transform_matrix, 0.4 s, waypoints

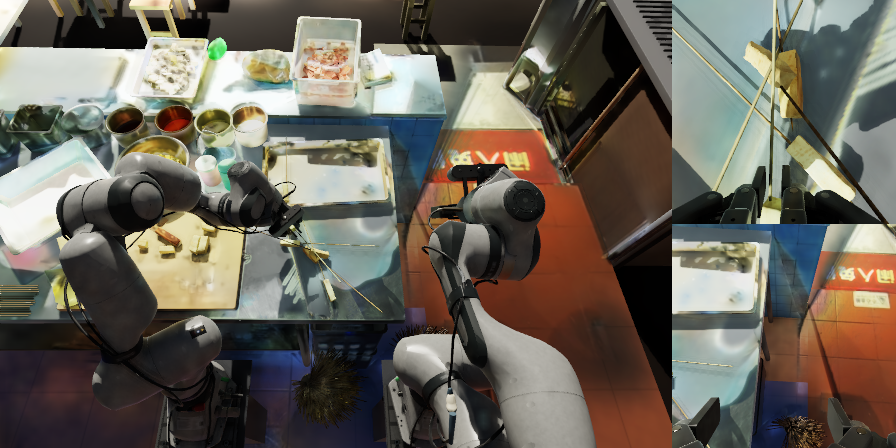R 350 -356 397, 48 0 -88, 4 -100 3, 89. L 493 68 35, -6 -40 -92, -63 73 -28, 17. Camera -184 -33 1255, 50 -2 -86, 0 -100 3
right matrix: 0.875 0.037 0.484 0.350 0.045 -0.999 -0.005 -0.356 0.483 0.026 -0.875 0.397; gripper: 0.089
left matrix: -0.776 -0.629 -0.056 0.493 -0.560 0.727 -0.398 0.068 0.291 -0.277 -0.916 0.035; gripper: 0.017

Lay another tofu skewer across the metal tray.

left matrix: -0.784 -0.620 -0.037 0.498 -0.555 0.726 -0.407 0.065 0.279 -0.298 -0.913 0.033
